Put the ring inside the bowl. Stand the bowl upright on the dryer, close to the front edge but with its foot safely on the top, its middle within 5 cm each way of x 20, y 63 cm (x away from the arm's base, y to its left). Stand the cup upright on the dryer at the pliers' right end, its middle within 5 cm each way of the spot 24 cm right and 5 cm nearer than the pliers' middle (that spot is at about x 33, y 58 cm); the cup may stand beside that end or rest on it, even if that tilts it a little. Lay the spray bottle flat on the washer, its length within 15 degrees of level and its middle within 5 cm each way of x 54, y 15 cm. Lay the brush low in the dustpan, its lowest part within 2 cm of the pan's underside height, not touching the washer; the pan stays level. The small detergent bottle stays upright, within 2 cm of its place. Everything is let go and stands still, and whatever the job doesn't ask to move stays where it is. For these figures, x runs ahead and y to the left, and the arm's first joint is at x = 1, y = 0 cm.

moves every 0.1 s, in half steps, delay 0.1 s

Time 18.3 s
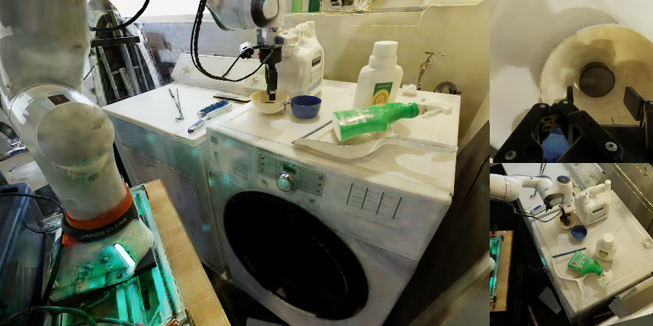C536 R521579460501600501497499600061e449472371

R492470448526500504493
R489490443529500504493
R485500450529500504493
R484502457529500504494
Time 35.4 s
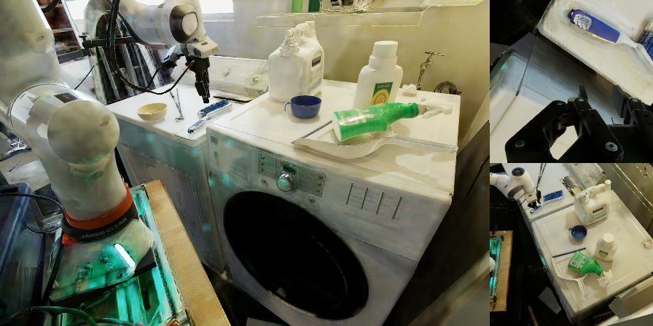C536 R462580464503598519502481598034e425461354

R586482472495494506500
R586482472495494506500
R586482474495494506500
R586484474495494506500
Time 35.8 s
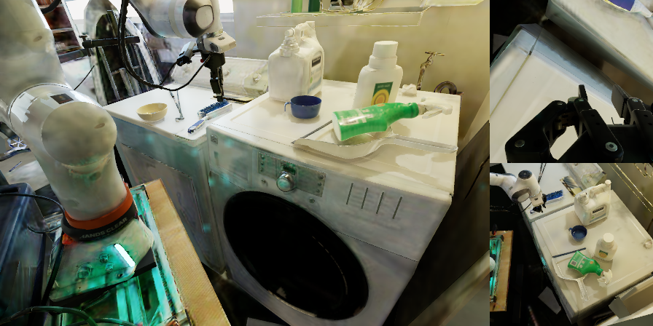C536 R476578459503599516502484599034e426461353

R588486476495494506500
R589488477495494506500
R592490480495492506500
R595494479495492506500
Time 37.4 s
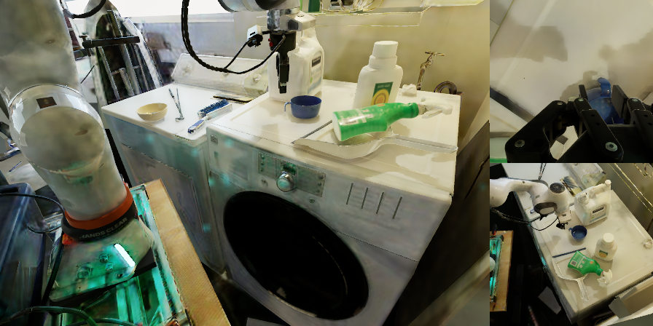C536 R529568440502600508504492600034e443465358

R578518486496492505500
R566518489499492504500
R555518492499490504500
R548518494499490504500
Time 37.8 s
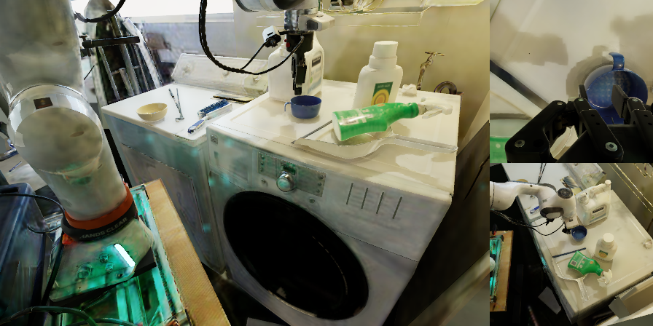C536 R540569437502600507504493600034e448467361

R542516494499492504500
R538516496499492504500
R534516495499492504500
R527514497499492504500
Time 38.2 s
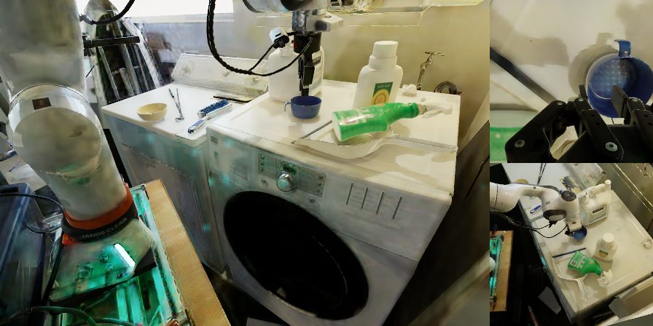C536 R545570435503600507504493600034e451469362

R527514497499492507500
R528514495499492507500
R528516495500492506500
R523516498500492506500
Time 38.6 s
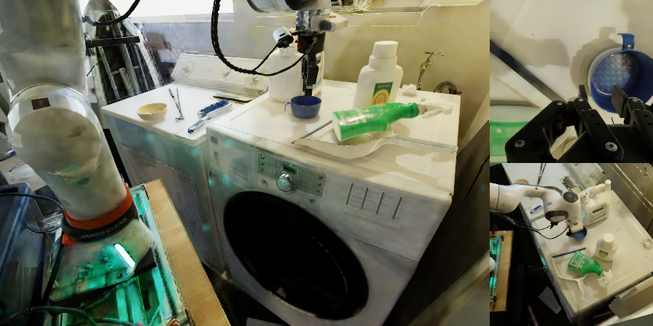C536 R547570434502600506504494600034e452470362

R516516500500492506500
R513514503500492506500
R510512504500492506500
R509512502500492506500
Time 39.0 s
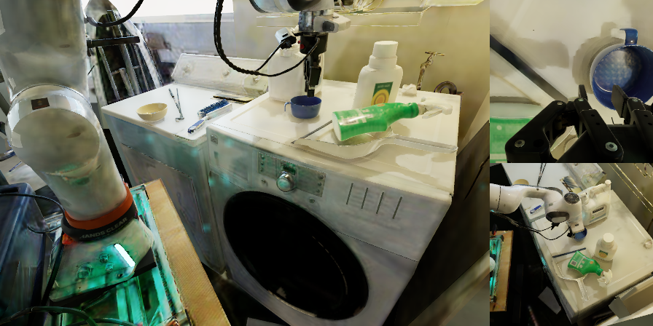C536 R548570434502600506503494600034e453470363

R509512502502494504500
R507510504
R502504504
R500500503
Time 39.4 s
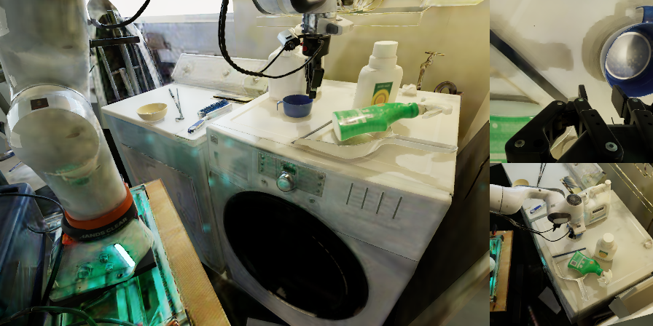C536 R550572434500600506500494600034e455471363

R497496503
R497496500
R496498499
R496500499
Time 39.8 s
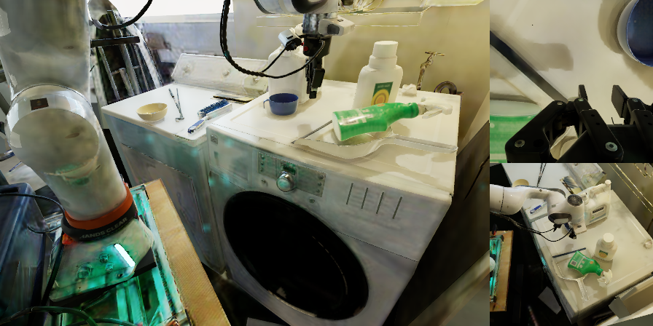C536 R550572435500600506500494600034e456472364

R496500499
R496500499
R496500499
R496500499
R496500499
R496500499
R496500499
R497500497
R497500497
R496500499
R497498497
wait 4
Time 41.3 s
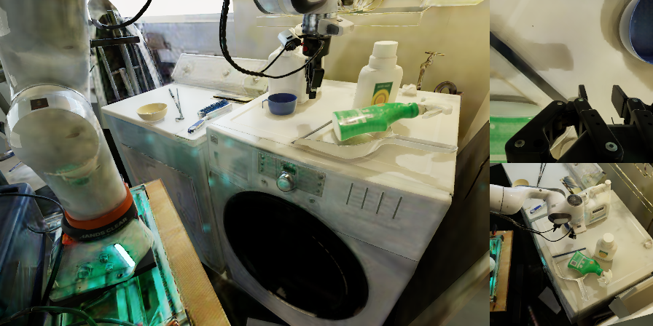C536 R550572434500600506500494600034e455472364

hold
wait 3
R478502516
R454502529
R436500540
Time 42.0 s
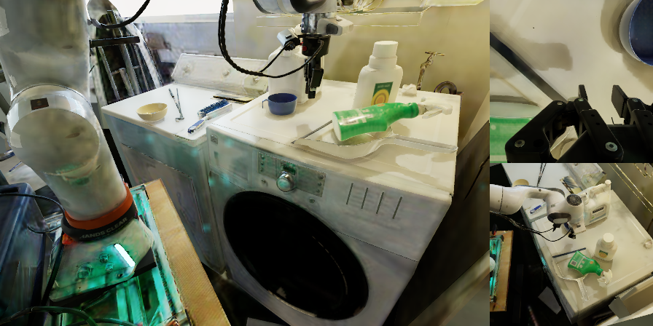C536 R548572435499600506500494600034e454471363

R432498541
R441498537
R463498524
R474500517
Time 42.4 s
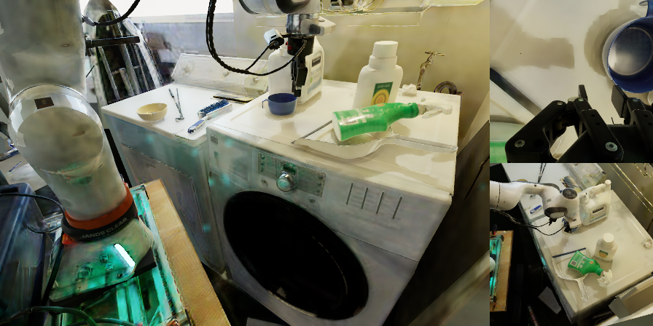C536 R538572441498600506499494600034e451470364

R481500513
R483502514
R484500515
R484500515
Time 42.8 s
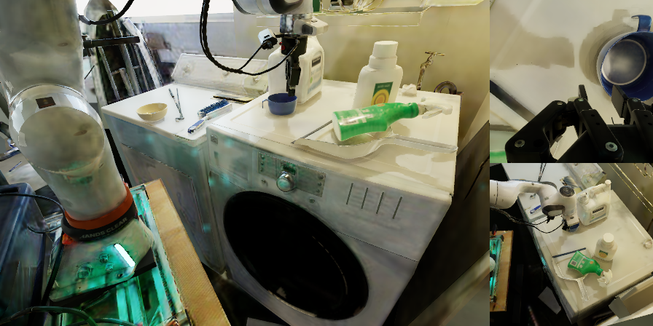C536 R534572442498600506499494600034e449469363

R487500515
R488500514
R489500512
R494500510
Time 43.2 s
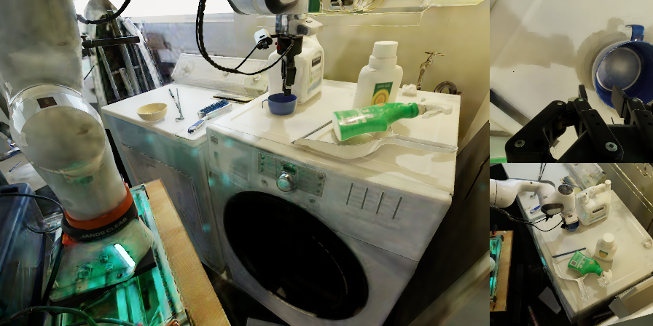C536 R531572444498600506500494600034e448468363

R499500507
R503500505
R506500505
R506500505
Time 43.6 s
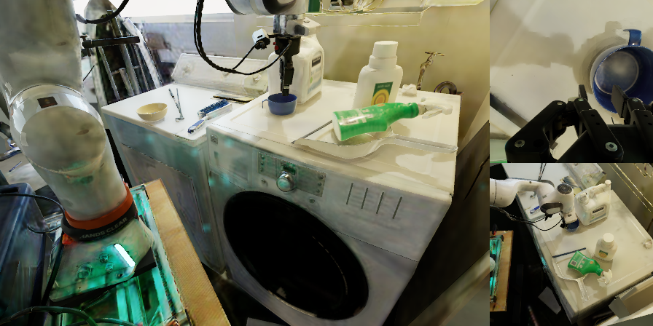C536 R530572445498600507500493600034e447468363

R506500502
R504500501
R504500498
R504500498
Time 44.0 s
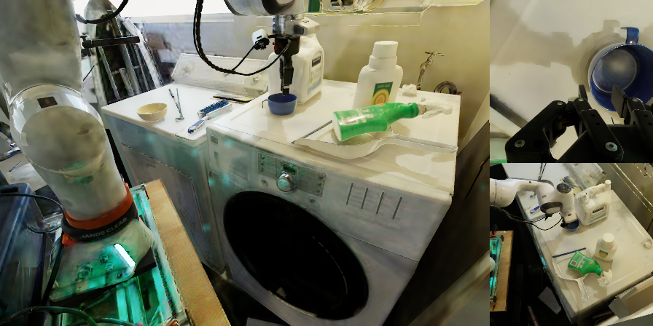C536 R530572445500600507500493600034e447468363

hold
hold
hold
hold
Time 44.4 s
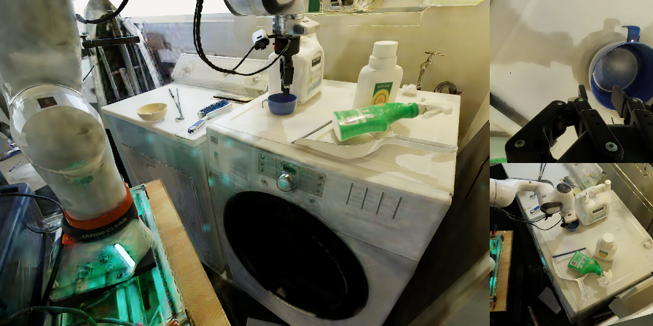C536 R531572445500600506500494600034e447468363

hold
hold
R499528502
R500556503
R499576504
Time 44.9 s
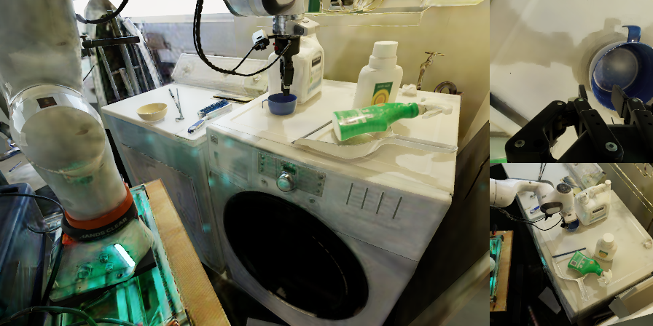C536 R531573445500600507500493600034e448468363

R502586507
R503574508
R506556508
R506534508
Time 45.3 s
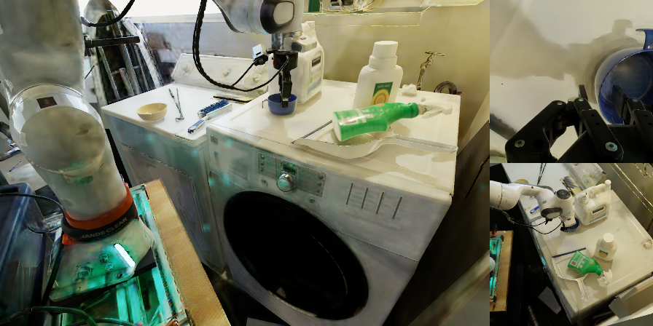C536 R530583445500600507500493600034e450470365

R506518508
R506508508
R506506505
R506506505500500500465
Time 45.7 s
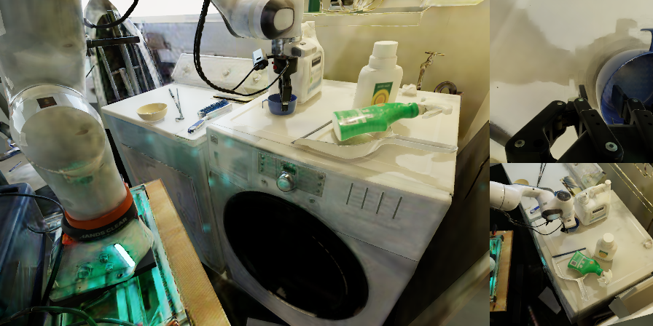C536 R530586445500600507500493600034e451470366

R506506505500500500465
R506506505500500500468
R506506505499500502478
R505502504499500502488
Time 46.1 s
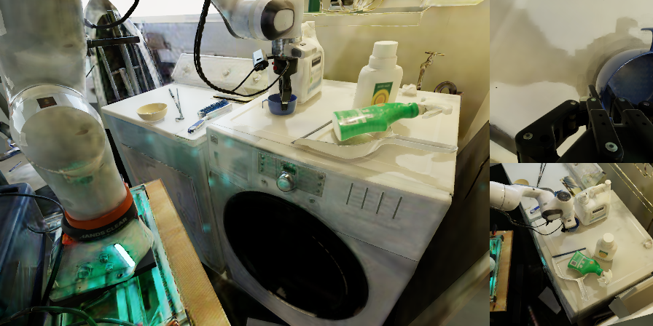C536 R530586445500600507500493600008e451471366

R505500504
hold
hold
hold
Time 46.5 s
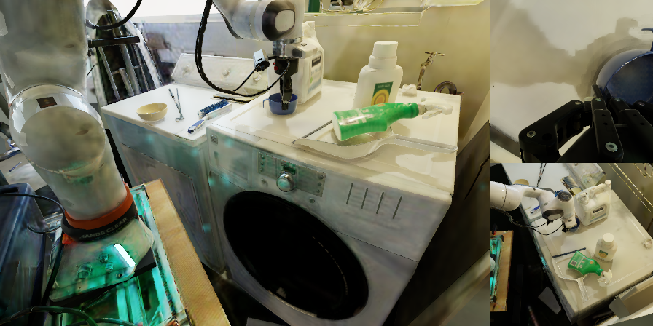C536 R531586446500600507500493600004e452471367

hold
R497500497
R495500496
R489474498
R480446501
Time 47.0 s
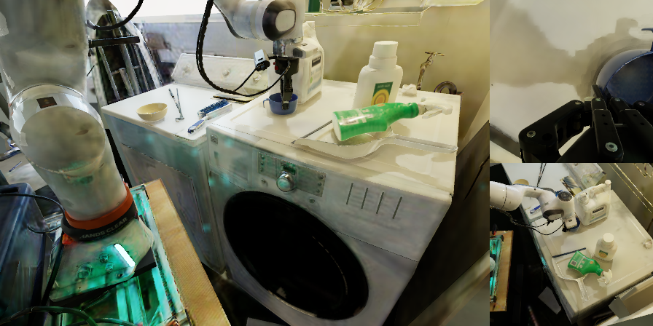C536 R531586446500600507500493600004e452471367

R462428510
R447414515
R425426516
R409446519
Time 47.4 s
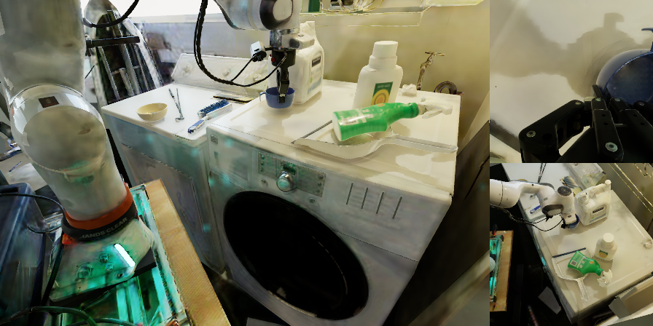C536 R527579449499600506500494600004e449470366

R399470518
R395488514
R393496510
R396498510
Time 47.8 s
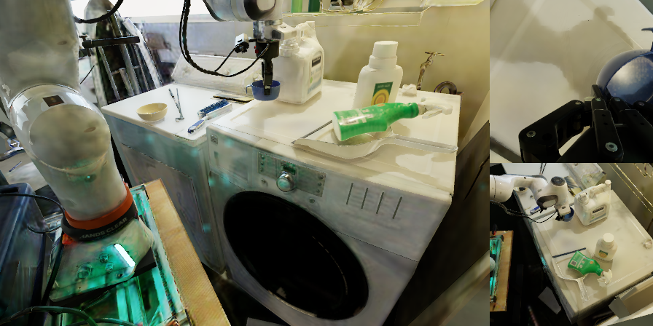C536 R514575455498600505500495600004e444467364

R397498511
R400496514504500493496
R403496514505500494496
R403498514505502494496
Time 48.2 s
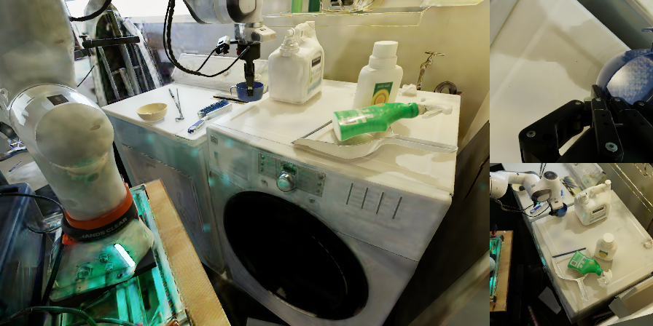C536 R499577459497600504500496600004e439466364

R405498515505502494496
R405500515505502494496
R406502516505500494496
R406504516505500494496
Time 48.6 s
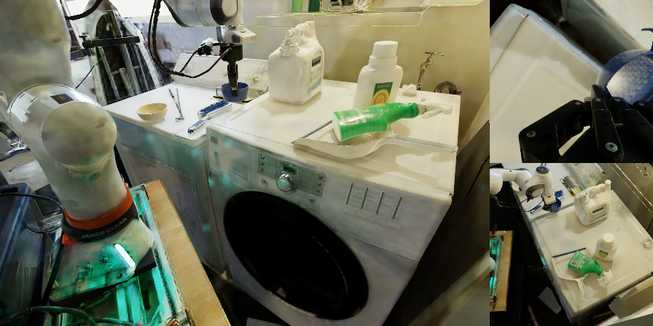C536 R485578464497600503500497600004e436465363

R408504518507496495496
R409506516507492495496
R409506516507490495496
R409506516508488494496
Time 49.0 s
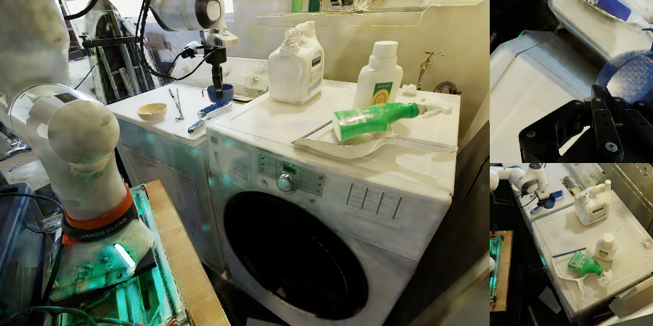C536 R471580468497600503497497600004e433465364

R410508517508488494496
R410510517507488495496
R412512519507488495496
R412514521505488497496
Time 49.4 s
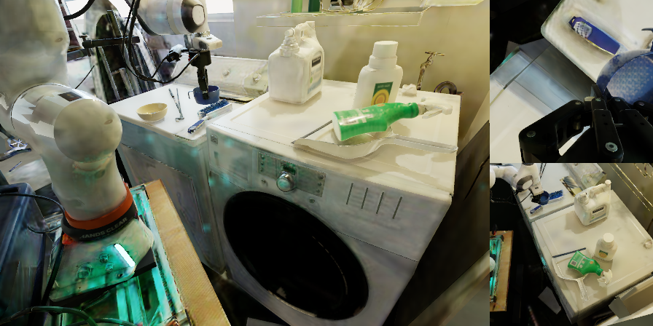C536 R457582472498600504490496599004e431465365

R414518526505488497496
R413522527505488497496
R413524530507488498496
R413522533507488498496
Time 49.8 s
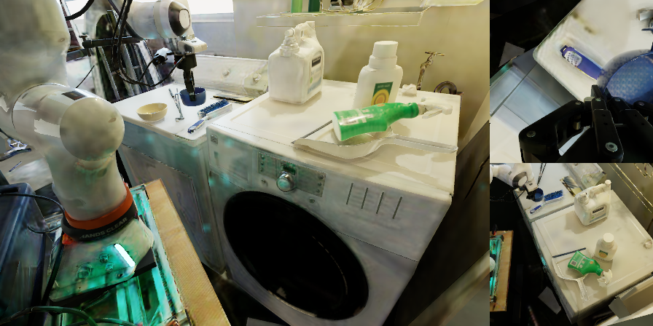C536 R443584475498600503483496598004e429465367

R416528535506488500496
R417534537506488500496
R429548536506490500496
R444554533506494500496
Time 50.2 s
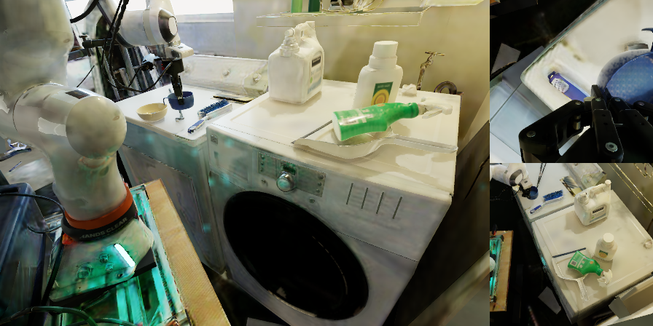C536 R430589479499600503476496597004e428467371

R461550527506498500496
R475546523507500501496
R484540521507500501496
R488532516507500501496
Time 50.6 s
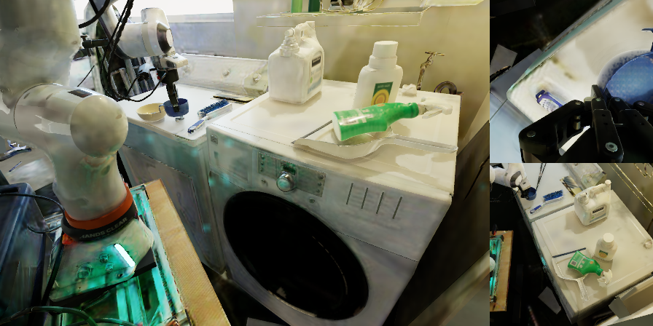C536 R424597481499600503474497597004e429470377

R490526515
R491520513
R491516513
R494514513
